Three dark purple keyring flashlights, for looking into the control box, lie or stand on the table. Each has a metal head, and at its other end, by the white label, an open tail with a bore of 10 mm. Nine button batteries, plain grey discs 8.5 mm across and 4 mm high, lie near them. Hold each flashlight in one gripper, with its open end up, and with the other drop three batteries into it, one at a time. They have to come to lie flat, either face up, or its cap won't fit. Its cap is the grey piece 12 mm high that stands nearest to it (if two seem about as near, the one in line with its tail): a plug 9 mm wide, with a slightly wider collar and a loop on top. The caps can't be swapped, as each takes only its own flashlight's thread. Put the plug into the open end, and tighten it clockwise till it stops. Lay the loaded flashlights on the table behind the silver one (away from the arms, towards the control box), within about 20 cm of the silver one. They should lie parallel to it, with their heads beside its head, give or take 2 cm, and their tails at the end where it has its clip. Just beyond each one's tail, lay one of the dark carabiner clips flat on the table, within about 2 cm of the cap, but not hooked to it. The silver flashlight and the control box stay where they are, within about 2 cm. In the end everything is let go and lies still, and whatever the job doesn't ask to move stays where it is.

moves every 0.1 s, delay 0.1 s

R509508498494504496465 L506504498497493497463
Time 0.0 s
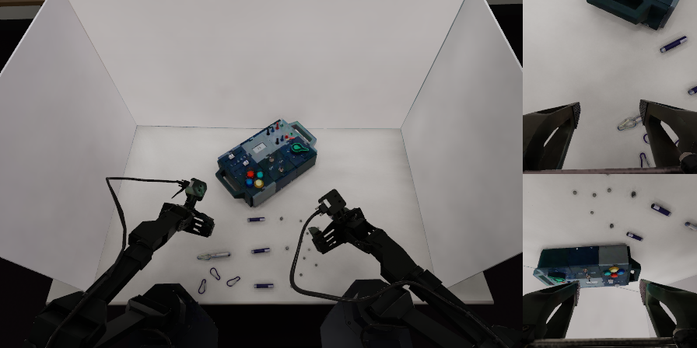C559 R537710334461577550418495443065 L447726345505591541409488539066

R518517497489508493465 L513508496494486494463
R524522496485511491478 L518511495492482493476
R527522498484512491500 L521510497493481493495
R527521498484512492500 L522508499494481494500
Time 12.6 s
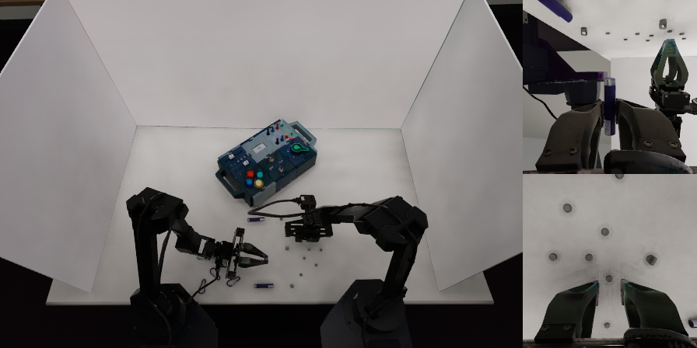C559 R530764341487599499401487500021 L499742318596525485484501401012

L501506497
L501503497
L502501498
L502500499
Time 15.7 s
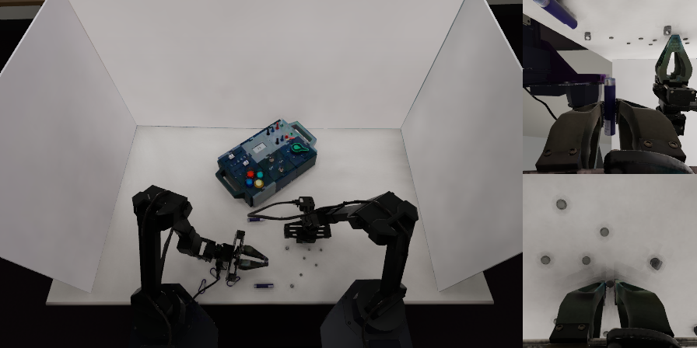C559 R529769341486599500401486499007 L500744317596525484484500401012

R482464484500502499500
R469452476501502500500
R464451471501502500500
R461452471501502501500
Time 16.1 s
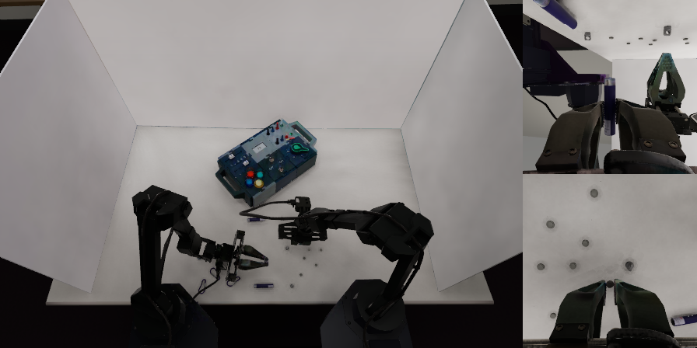C559 R523758335487599500401487504007 L500744317596525484484500401012

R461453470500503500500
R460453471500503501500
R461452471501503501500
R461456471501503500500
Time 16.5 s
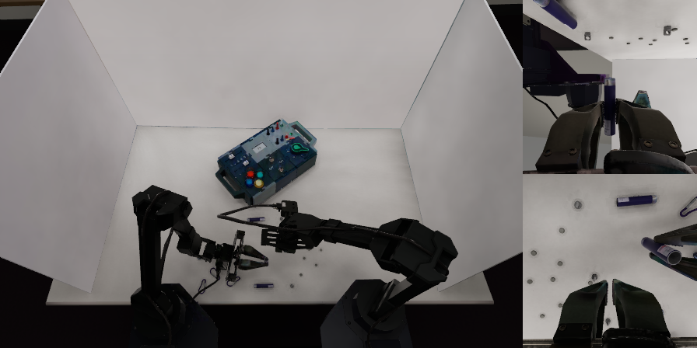C559 R510743325487599500401487510003 L500744317596525484484500401012

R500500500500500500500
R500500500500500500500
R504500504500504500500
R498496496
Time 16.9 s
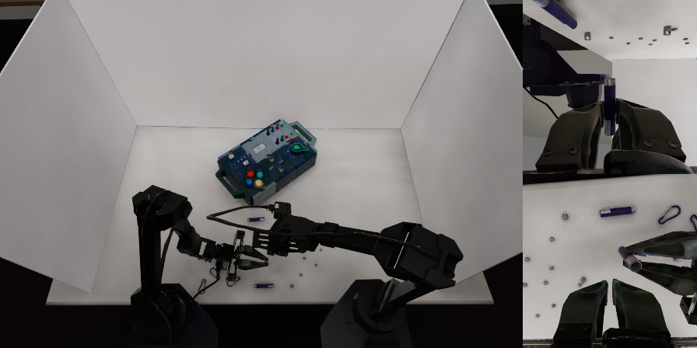C559 R506739322487599501401487512003 L500744317596525484484500401012

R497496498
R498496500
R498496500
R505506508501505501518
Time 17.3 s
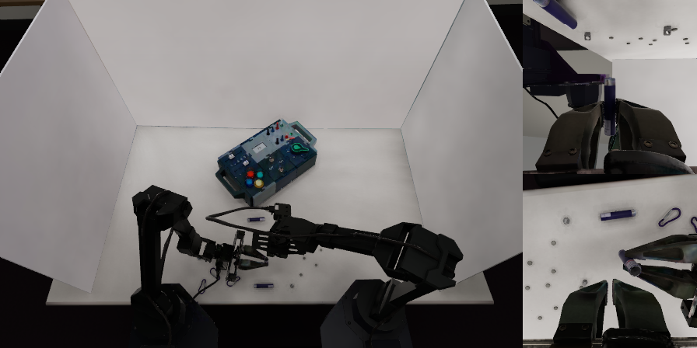C559 R505738321488599500402488512003 L500744317596525484484500401012

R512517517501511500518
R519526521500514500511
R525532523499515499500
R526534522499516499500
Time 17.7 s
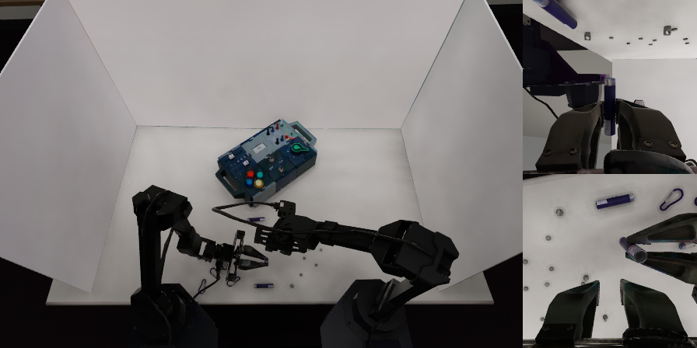C559 R507743326486599504404485522021 L500744317596525484484500401012

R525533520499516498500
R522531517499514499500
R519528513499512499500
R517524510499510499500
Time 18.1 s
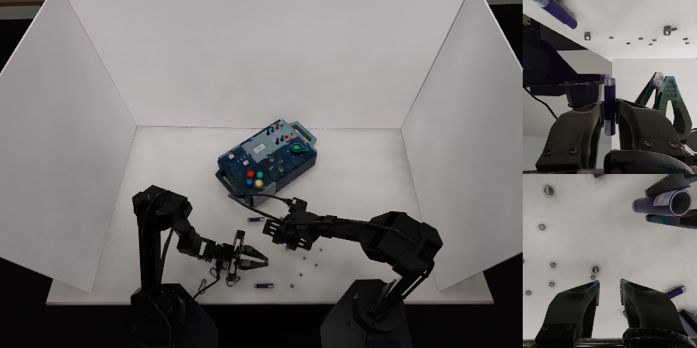C559 R513752334486599506409485538021 L500744317596525484484500401012

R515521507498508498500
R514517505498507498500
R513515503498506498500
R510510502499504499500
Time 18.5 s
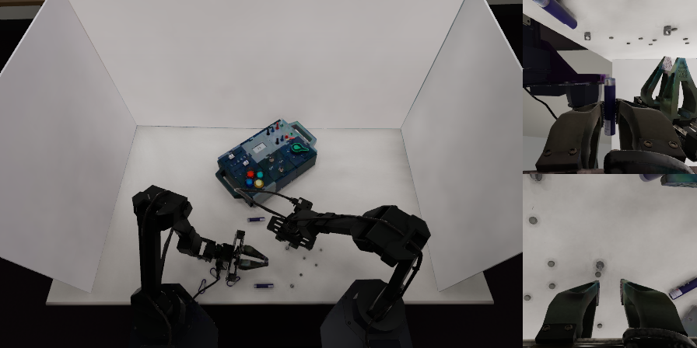C559 R516758338487599507412485546021 L500744317596525484484500401012

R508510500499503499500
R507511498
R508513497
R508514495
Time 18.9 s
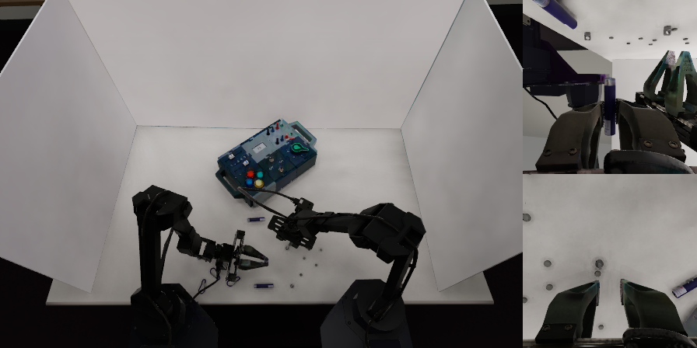C559 R516760339487599508413485547021 L500744317596525484484500401012

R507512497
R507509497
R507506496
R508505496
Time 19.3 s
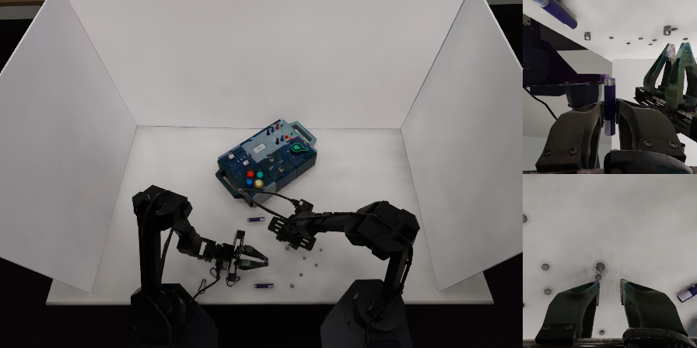C559 R516762339487599508413485547021 L500744317596525484484500401012

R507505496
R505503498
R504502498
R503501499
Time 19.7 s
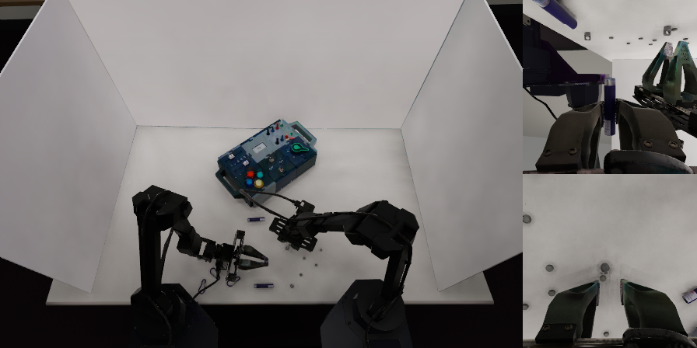C559 R517763338488599507414486548021 L500744317596525484484500401012

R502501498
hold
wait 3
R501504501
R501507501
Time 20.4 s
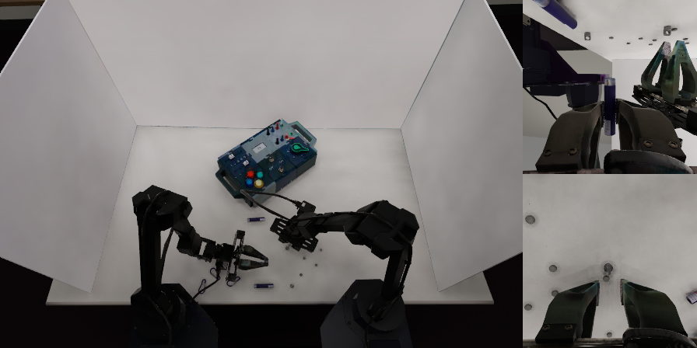C559 R518764338488599507414486549021 L500744317596525484484500401012

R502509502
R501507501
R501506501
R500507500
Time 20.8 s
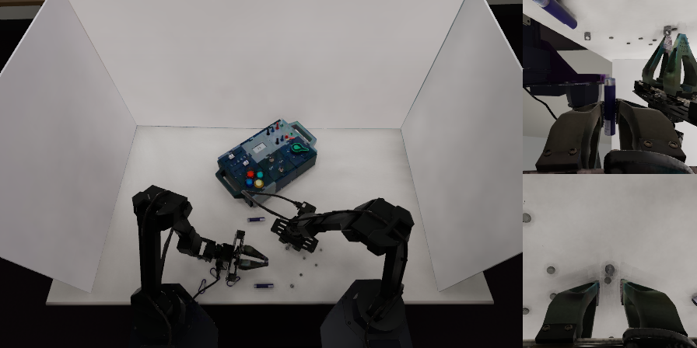C559 R518766338488599507414486549021 L500744317596525484484500401012

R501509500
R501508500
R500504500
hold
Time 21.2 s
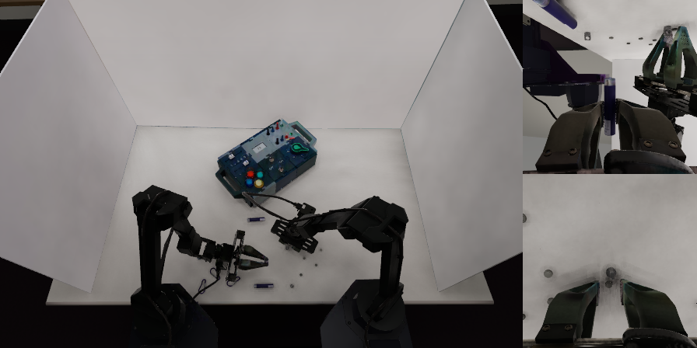C559 R519769338488599507414486549021 L500744317596525485484500401012

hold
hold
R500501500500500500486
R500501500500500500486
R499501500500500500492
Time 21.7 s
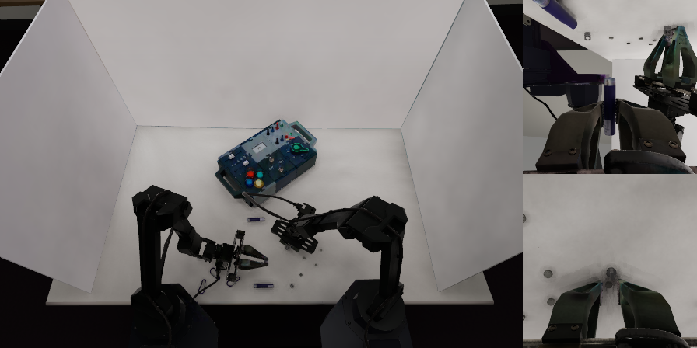C559 R519769338488599507414486549011 L500744317596525484484500401012

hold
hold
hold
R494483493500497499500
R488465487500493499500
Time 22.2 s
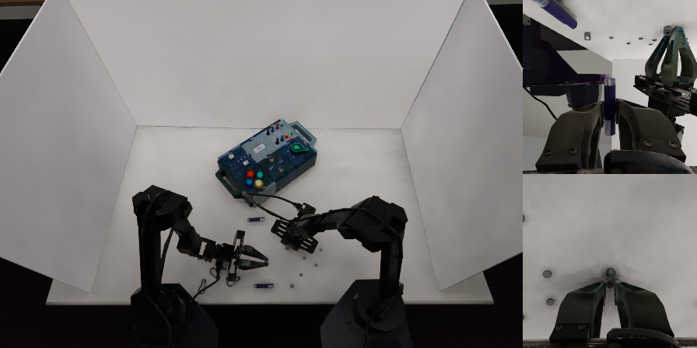C559 R519768338488599507414487549007 L500744317596525484484500401012

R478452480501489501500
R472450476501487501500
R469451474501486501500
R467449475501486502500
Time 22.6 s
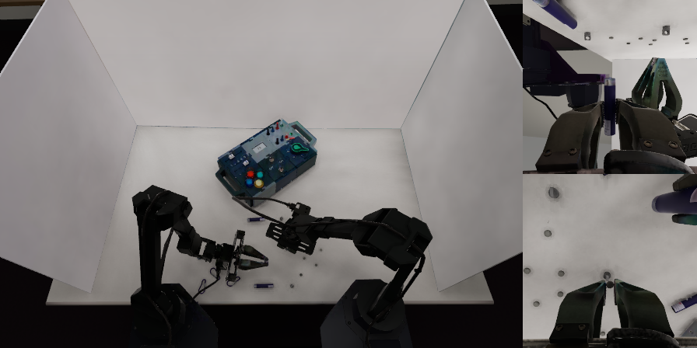C559 R514755331490599504409489539007 L500744317596525485484500401012

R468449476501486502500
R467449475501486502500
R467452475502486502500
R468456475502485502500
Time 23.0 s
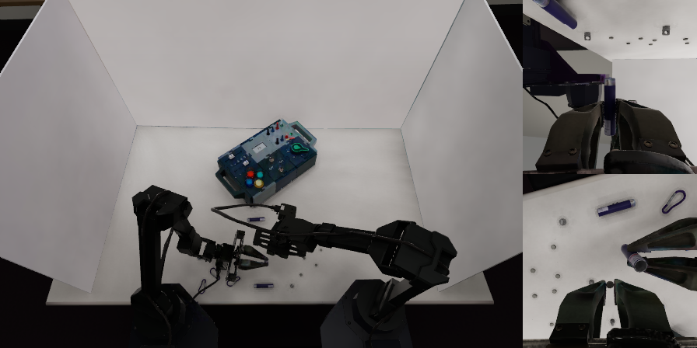C559 R506740322489599502404489524007 L500744317596525484484500401012

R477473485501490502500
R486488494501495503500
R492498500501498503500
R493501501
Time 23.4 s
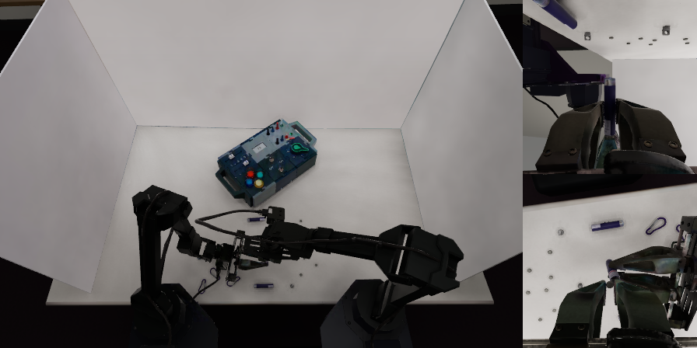C559 R500734316489599501402488515007 L500744317596525484484500401012

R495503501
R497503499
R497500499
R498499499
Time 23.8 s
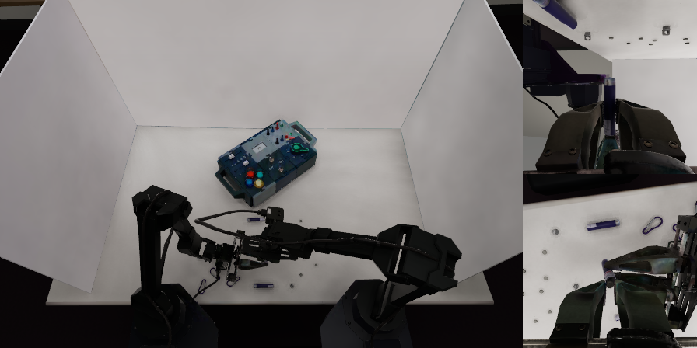C559 R499735317487599502402487514007 L500744317596525484484500401012

R498499499
R498499499
R498499499
R498499499
hold
R498498499
hold
R498498500
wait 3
R499499501501500500515
R499499501501500500515
R499499500500500500510
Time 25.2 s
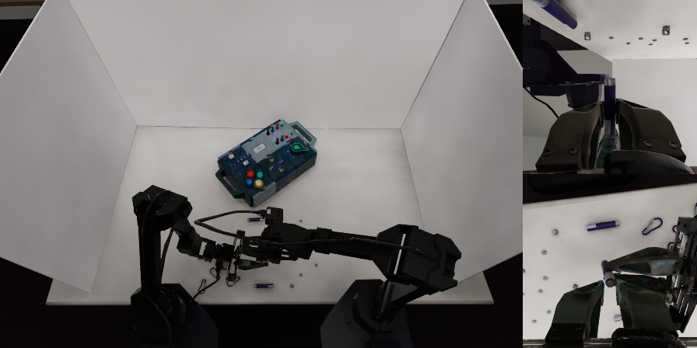C559 R499735316487599502402487513016 L500744317596525484484500401012

hold
hold
hold
R510491509500500500500
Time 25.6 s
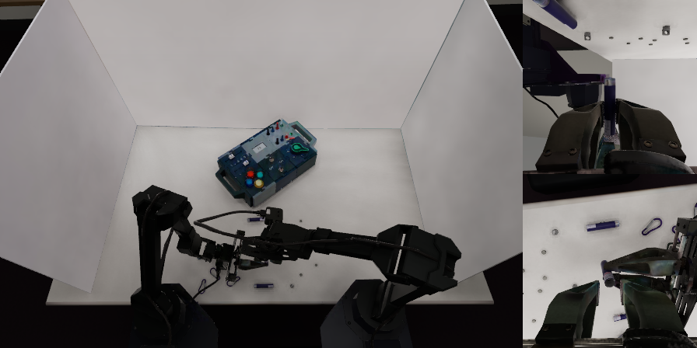C559 R499734316487599502402487513021 L500744317596525484484500401012

R519482517500498500500
R526492524
R529508526500500501500
R529520522500499500500
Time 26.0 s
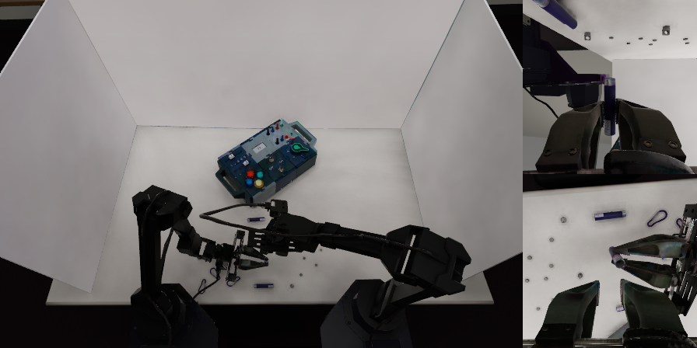C559 R504732322487599501401487510021 L500744317596525484484500401012

R530524521
R531527520499499499500
R531528519499499498500
R532528519499499499500
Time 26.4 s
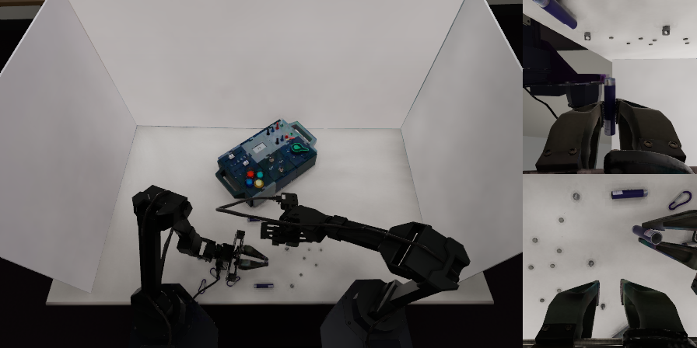C559 R512738330486599502401486507021 L500744317596525484484500401012

R532528519499499499500
R531527518499499499500
R531527518499499499500
R531528518
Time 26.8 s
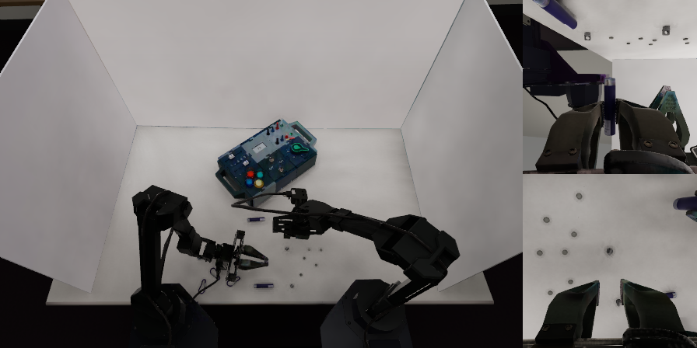C559 R521746338486599502401486503021 L500744317596525484484500401012

R531527518498500499500
R528526514498500499500
R524523510
R519519509499499499500
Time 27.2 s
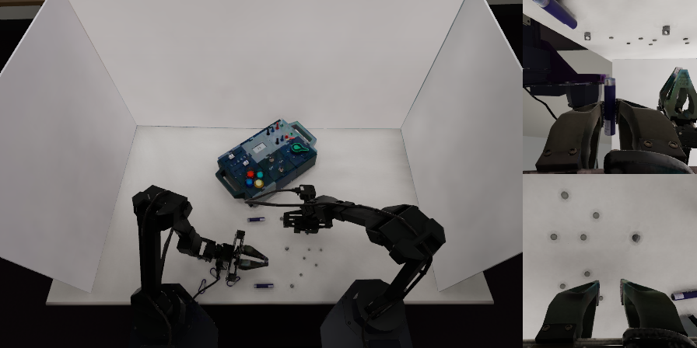C559 R529755345486599501401486501021 L500744317596525484484500401012

R516517506
R514514505
R511511505
R508507503
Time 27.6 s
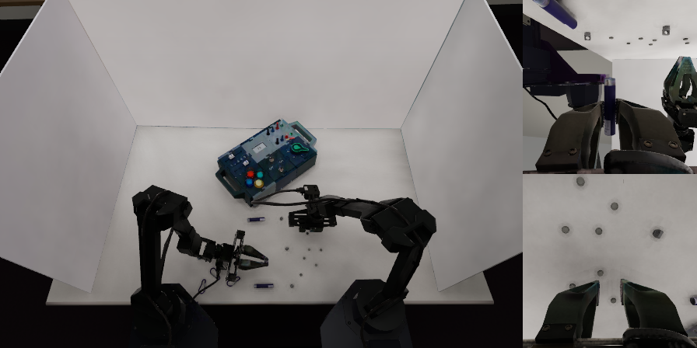C559 R533760347487599500401487499021 L500744317596525484484500401012

R505506502
R503507501
R503509501
R504509501
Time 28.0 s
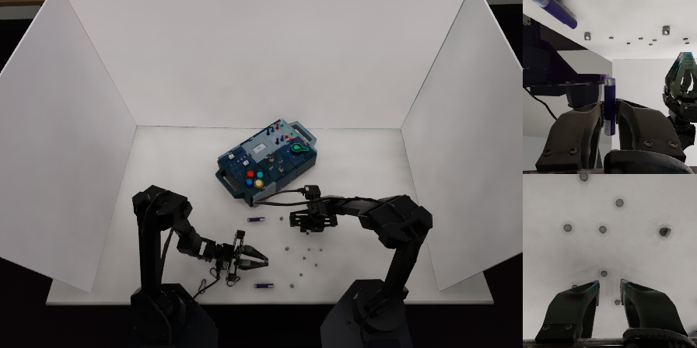C559 R534762348487599500401487499021 L500744317596525484484500401012

R504508501
R504505499
R503503499
R504502499
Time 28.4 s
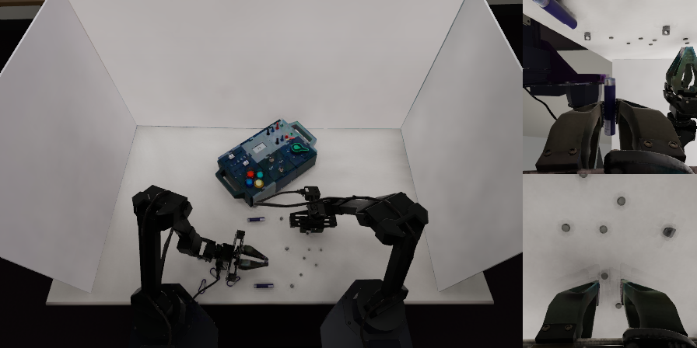C559 R534764348487599500401487499021 L500744317596525484484500401012

R504501499
R503501498
R504501499
R503501500
R503501498
R502501497
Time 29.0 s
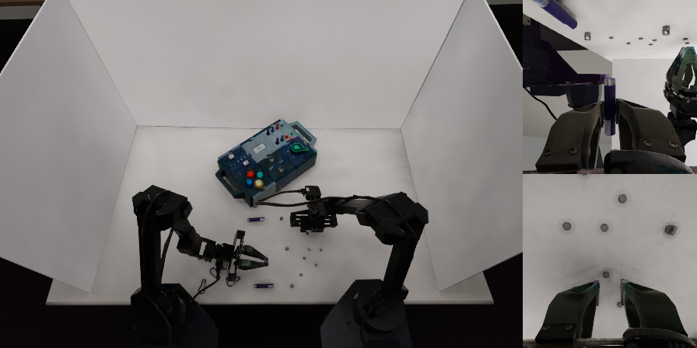C559 R535764349487599500401487500021 L500744317596525484484500401012

R501501497
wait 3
R500504499
R500507499
R500508499
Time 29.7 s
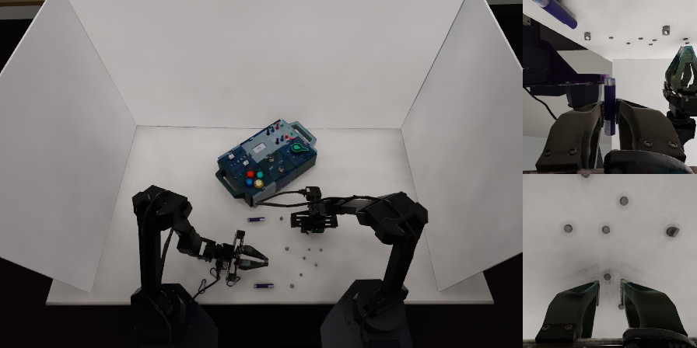C559 R535765348487599500401487500021 L500744317596525484484500401012

R500509499
R500509499
R500509499
R501507499
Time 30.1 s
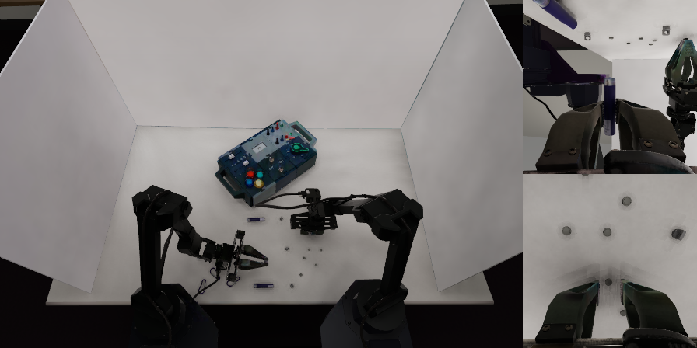C559 R535768348487599500401487500021 L500744317596525484484500401012

R500504499
hold
hold
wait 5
R500501500500499500486
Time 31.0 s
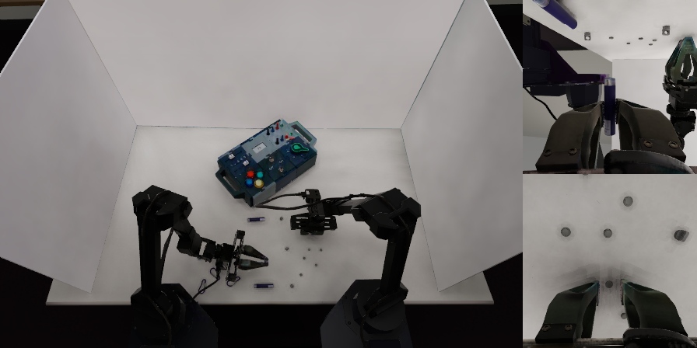C559 R535769348487599500401487500021 L500744317596525484484500401012

R500501501500499500486
R500500501500500500493
hold
R501501499
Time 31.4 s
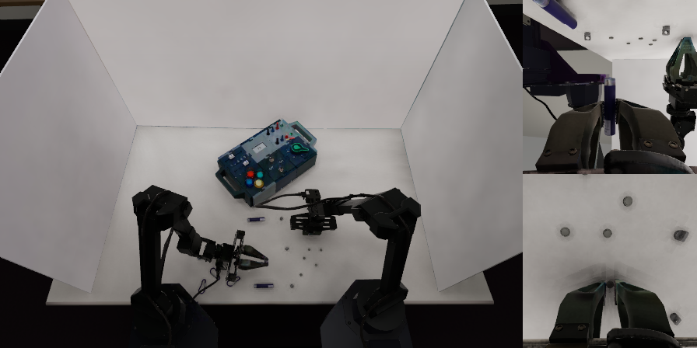C559 R535769348487599500401487500007 L500744317596525484484500401012

hold
R491485492
R482468484500502500500
R469458476501502501500
R462457471501501501500
R460460468500501500500
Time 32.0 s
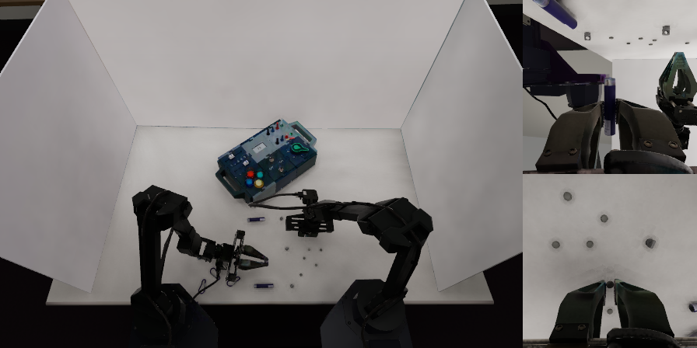C559 R529760343487599500401487505007 L500744317596525484484500401012

R460461467500502500500
R460460468501502501500
R457458472502502502500
R457458472502502502500
